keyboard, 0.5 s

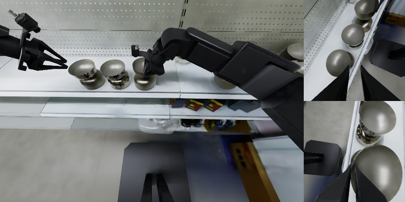R -29 305 314, -54 84 2, -11 -9 99, 8. L -329 223 287, 51 78 36, 42 14 -90, 27. Base. Camera 428, 0 87 49, 100 0 0

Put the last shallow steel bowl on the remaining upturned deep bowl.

R> a4 r3 w1 x8
